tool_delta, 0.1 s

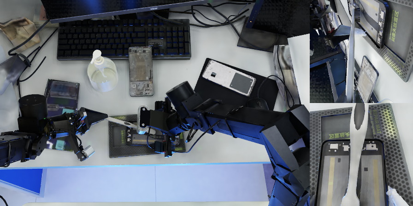R 0 849 271, -63 77 0, 1 2 100, 74. L -133 783 293, 87 36 33, -40 91 6, 7. Camera 866, 1 92 39, 100 -1 0

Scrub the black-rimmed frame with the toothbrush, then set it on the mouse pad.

R500500500500500500459 L495521475498496489493
